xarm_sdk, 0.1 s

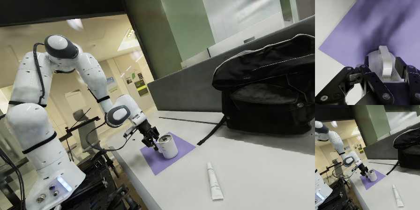R 435 -75 69, 13 -22 -97, 84 54 -1, 51. Camera 191 -698 419, 47 86 -19, 77 -51 -38
arm.set_servo_cartesian([434.9, -75.3, 68.7, -179.7, 14.7, 122.6])
arm.set_gripper_position(492)

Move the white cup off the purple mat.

arm.set_servo_cartesian([441.5, -76.3, 51.3, -179.5, 15.0, 123.2])
arm.set_gripper_position(499)
